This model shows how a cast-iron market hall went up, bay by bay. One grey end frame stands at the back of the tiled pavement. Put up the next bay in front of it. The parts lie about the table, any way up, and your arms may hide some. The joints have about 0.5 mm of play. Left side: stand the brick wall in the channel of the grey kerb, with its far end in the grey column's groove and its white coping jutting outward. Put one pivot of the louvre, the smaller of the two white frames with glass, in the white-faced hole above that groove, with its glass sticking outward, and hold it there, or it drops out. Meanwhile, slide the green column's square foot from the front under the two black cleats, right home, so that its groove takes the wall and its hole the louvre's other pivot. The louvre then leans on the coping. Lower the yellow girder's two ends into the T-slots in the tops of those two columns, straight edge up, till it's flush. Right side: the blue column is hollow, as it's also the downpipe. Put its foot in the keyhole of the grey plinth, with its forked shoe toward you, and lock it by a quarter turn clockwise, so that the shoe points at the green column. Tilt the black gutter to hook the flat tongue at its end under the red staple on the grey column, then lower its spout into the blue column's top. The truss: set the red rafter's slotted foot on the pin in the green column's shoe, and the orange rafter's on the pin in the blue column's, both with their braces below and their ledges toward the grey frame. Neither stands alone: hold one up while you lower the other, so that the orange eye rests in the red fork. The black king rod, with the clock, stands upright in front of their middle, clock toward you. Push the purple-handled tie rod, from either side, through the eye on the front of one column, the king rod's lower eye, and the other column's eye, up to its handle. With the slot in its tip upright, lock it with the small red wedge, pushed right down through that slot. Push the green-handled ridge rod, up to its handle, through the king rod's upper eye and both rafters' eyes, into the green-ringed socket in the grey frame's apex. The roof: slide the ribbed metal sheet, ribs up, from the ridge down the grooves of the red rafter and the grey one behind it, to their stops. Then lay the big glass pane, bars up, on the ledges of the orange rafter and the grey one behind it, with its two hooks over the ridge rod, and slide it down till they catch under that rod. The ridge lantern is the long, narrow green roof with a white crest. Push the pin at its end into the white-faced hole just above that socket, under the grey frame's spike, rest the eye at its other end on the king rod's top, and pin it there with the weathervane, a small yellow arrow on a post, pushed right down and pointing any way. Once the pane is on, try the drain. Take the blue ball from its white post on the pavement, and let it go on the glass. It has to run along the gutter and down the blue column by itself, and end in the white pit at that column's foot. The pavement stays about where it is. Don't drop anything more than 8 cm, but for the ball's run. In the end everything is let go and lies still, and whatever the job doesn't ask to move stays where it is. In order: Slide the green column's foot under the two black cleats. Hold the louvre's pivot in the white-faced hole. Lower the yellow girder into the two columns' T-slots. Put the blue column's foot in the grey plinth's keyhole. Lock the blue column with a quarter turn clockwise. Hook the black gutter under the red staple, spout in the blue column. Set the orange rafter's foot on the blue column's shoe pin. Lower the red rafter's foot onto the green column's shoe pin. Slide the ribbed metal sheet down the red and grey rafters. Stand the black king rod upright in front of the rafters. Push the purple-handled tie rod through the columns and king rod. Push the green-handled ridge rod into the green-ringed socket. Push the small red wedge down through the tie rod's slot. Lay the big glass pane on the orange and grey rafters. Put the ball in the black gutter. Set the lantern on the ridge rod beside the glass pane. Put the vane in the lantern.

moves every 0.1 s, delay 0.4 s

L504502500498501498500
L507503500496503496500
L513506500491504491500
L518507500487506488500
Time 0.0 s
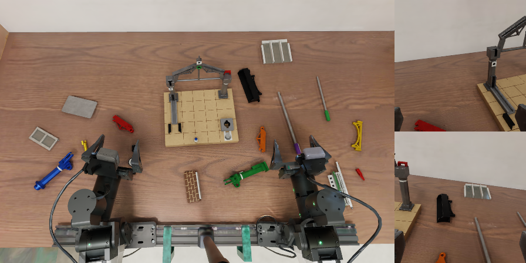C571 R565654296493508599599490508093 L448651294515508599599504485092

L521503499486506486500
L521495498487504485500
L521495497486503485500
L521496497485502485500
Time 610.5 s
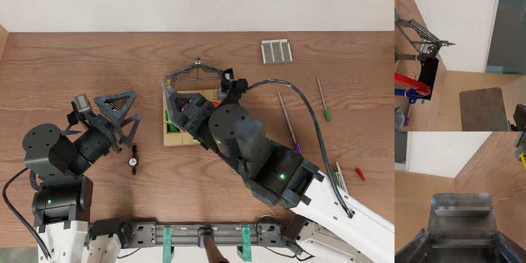C571 R490614304440539570548587492050 L463622305557520580515402514090

R511507520509502474490 L472502507505496531500
R511506520509502473490 L472503505503497531500
R511507519509502473490 L472503503502498531500
R510507519509502473490 L472502502501499531500
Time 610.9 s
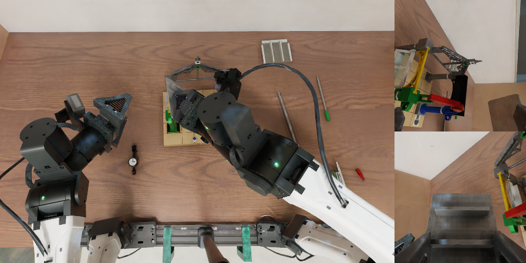C571 R492617308451549572569572498050 L456628306545534582539409516090

R511507518509502473490 L472502501500501531500
R510507518509502473490 L472502499499502530500
R510507517509503472490 L472503497498504530500
R511507517508503472490 L473503496497505529500
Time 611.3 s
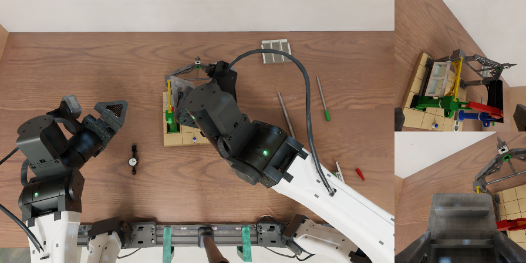C571 R495620312464555575585552503050 L449635305533549581561424521090

R512507518508503472490 L474502494497507529500
R511507517508502472490 L475501493496508529500
R511507517509502471490 L476500492495509528500
R512507516508502471490 L476500491494510527500
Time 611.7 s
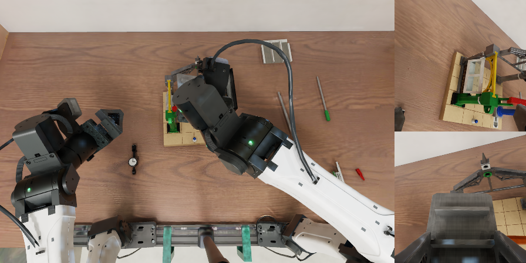C571 R498623317479558579596528505050 L442641302523563574579443524090

R512506516508503471490 L476500489493511526500
R511505516508503471490 L476499488492512525500
R511505515508503472490 L478497488492512523500
R510504514508503475490 L480496490493511521500
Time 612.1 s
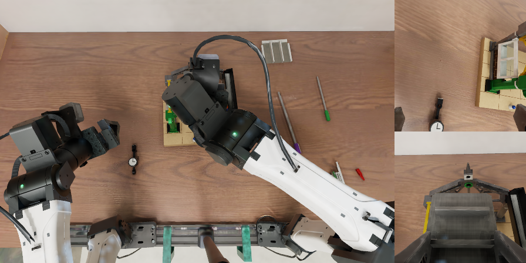C571 R500627322494556582600501506050 L437646297514575565591465520090

R509502512507502479490 L482494493495510518500
R508505510505503483490 L485493496497508514500
R507510509503503486490 L487492499498506511500
R505513509502503488490 L489491500499504509500
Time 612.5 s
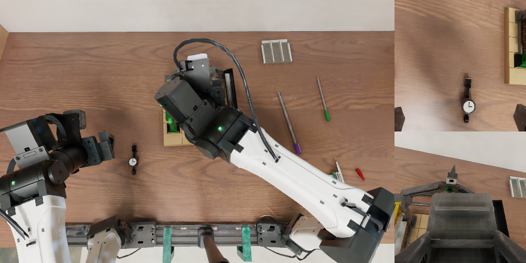C571 R503629326508551586597476505050 L433650291508585553598484511090

R504514508502502489490 L490491501500503508500
R504516507501503491490 L491490502501501507500
R505519507500503492490 L492489504501500506500
R506519506500503493490 L493489504502500504500
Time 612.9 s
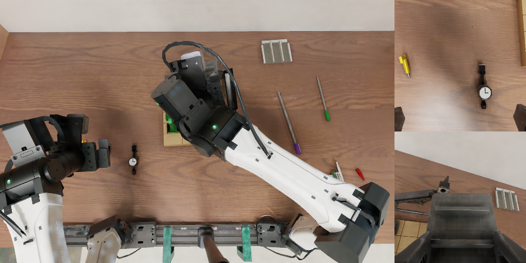C571 R504629328513546588594465505050 L430651288504588548600493504090

R506517504500503494490 L494489505502499504500
R506514502499503494490 L495489505502499503500
R506513502500503495490 L495489505502499503500
R505513502500503495490 L495489505502499503500
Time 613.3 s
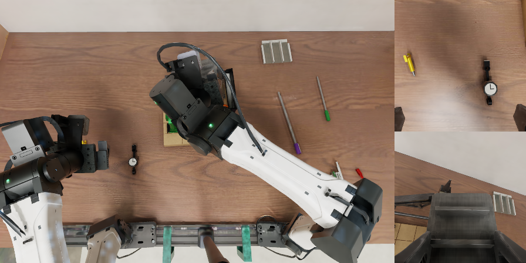C571 R503630330513544589593463505050 L430651287503588547600496502090

R506513502500503495490 L495489505502499503500
R506513501499503495490 L495489505502499503500
R506513501499504496490 L495489505502499503500
R506513501500504496490 L496492504502499503500
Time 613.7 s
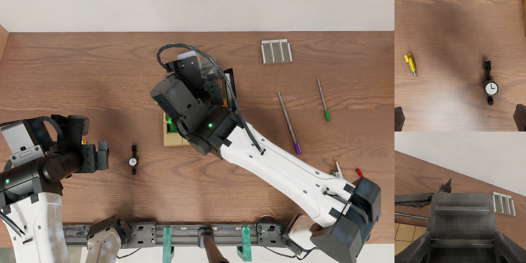C571 R503630330514544589592462505050 L429651287502588547600497501090

R505513501500504496490 L498496502
R506512502500504496490 L499498501
R505513501500503496490 L499498501
R505513501499503496490 L500498502
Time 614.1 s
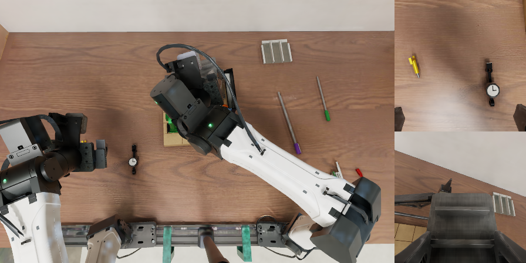C571 R503630330514544589592461505050 L428649288500588548600499502090

R505513501499503496490 L500498502
R505512501500503496490 L500498502
R505512501500503496490 L500498502
R505513501499503496490 L500498502
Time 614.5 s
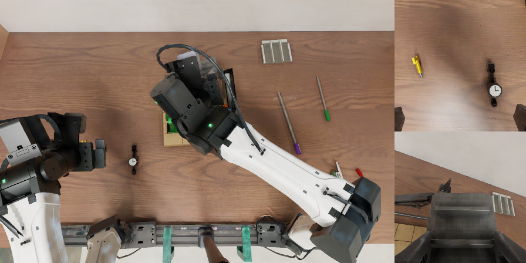C571 R503630330514544589592461505050 L428649288499588548600500503090

R505513501499503496490 L500498502
R505512501500503496490 L500498502
R505512501500503496490 L500498501
R505513501499503496490 L500498501
R505513501499503496490 L500498501
R505512502500503496490 L500498501
R505512501500503496490 L500498501
R505513501499503496490 L500498501
R505513501499503496490
R505512501500503496490
R505512502500503496490
R505513501499503496490
R505513501499503496490
R505512501500503496490
R505512501500503496490
R505513501499503496490
R505513501499503496490
R505512501500503496490
R505512501500503496490
R505513501499503496490
R505513501499503496490
R505512501500503496490
R505512501500503496490
R505513501499503496490
R505513501499503496490
R505512501500503496490
R505512501500503496490
R505513501499503496490
R505513501499503496490
R505512501500503496490
R505512501500503496490
R505513501499503496490
R505513501499503496490
R505512501500503496490
R505512501500503496490
R505513501499503496490
R505513501499503496490
R505512501500503496490
R505513501500503496490
R505513501499503496490
R505512501499503496490
R505512501500503496490
R505512502500503496490
R505512501499503496490 L503501505499501496500
R505512501499503496490 L507502509499502492500
R505512501500503496490 L513505518498503485500
R505512502500503496490 L520508524497505478500
R505512501499503496490 L525508528497505473500
R505512501500503496490 L528505529498506471500
R505512501500503496490 L530504530498506470500
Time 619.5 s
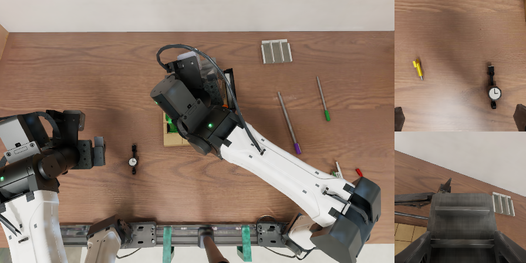C571 R503630330514544589592461505050 L428648291503588547600496502090

R505512501499503496490 L531503530498506470500
R505512501499503496490 L531503530498506469500
R505512501500503496490 L531502529498506469500
R505512501500503496490 L530501529498506469500
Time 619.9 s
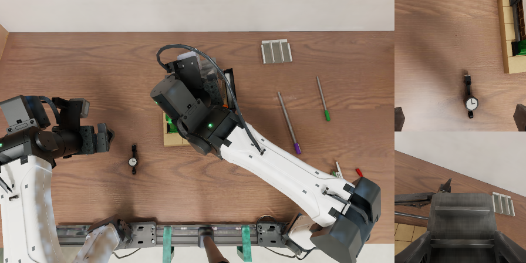C571 R503630330514544589592461505050 L434652300526587542596472498090

R505512501499503496490 L530500529498505468500
R505512501499503496490 L530499529498505468500
R505512501500503496490 L530499528498505468500
R505512501500503496490 L529498528498505468500
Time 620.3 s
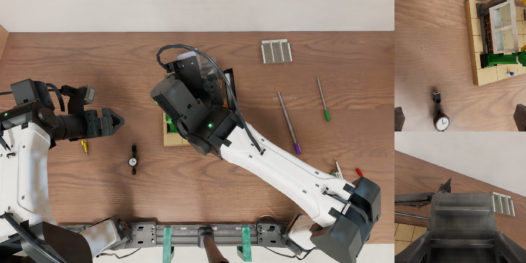C571 R503630330514544589592461505050 L441654309551578537585447495090

R505512501499503496490 L526498526498505470500
R505512501499503496490 L520496519499503475500
R505512501500503496490 L518495515499503478500
R505512501500503496490 L516495513499502480500
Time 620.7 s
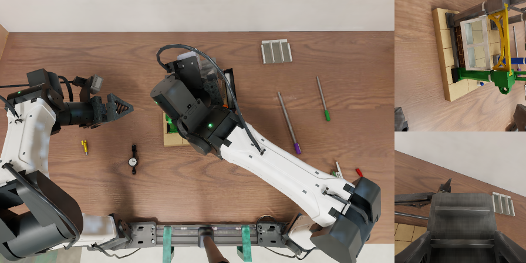C571 R503630330514544589592461505050 L448656319572562532567426494090

R505512501499503496490 L515497513498502481500
R505512501499503496490 L513498510498502483500
R505512501500503496490 L510498509498502485500
R505512502500503496490 L507498505499501488500
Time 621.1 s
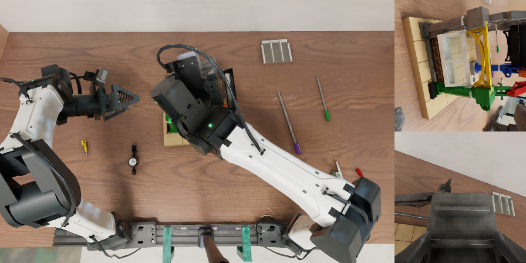C571 R503630330514544589592461505050 L453656325583548529552415493090

R505512501499503496490 L507499505500501489500
R505512501499503496490 L508499505499501489500
R505512501500503496490 L508501506498501488500
R505512502500503496490 L507501506498501489500
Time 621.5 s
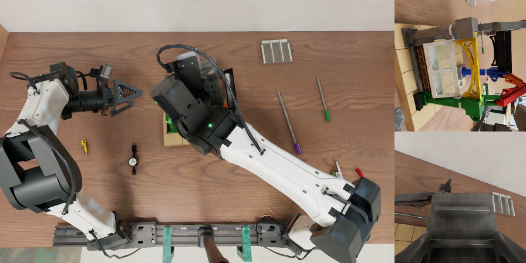C571 R503630330514544589592461505050 L455657328588539526542410493090

R505512501499503496490 L505500504499501491500
R505512501499503496490 L504499502500500493500
R505512502500503496490 L503500501500500494500
R505512502500503496490 L503500499499500494500
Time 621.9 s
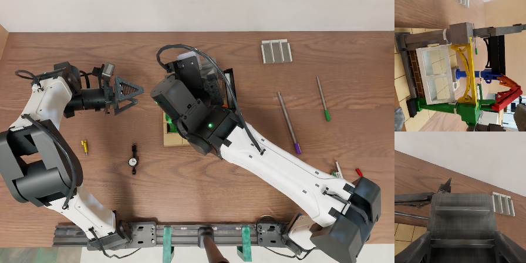C571 R503630330514544589592461505050 L456657330590534525537407494090

R505512501499503496490 L503501499499500494500
R505512501499503496490 L503501499499500494500
R505512501500503496490 L503501499499500494500
R505512501500503496490 L502501499498500495500
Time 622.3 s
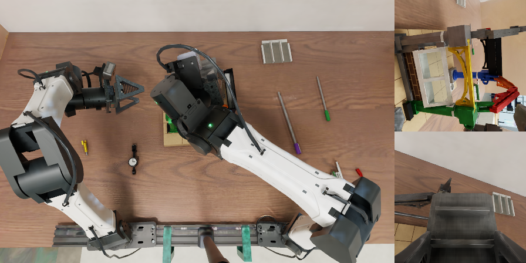C571 R503630330514544589592461505050 L457656331591533525535407493090

R505512501499503496490 L502502499498500495500
R505512501499503496490 L502502499499500495500
R505512501500503496490 L502502500499500495500
R505512501500503496490 L502502499499500495500
R505512501499503496490 L502502499499500495500
R505512501499503496490 L503502499498500495500
R505512501500503496490 L502502499498500495500
R505512501500503496490 L502502499498500495500
R505512501499503496490 L502502499499500495500
R505515503500503496490 L502502500499500495500
R505517505501503495490 L502501499499500495500
R506518505500503495490 L502502499498500495500
R507517503499503494490 L502502499499500495500
R506515502499503495490 L502502500499500495500
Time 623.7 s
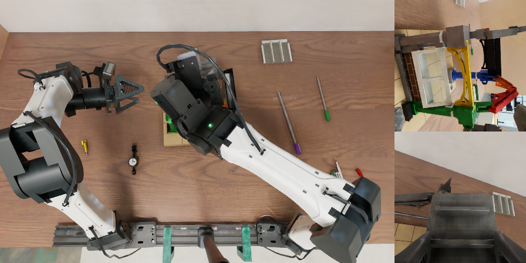C571 R503630330514544589592461505050 L457656331591532525535407493090

R505515502499503495490 L502502499499500495500
R505515502499503495490 L502502499498500495500
R505515501500503495490 L502502499498500495500
R505514501500503496490 L502502499499500495500
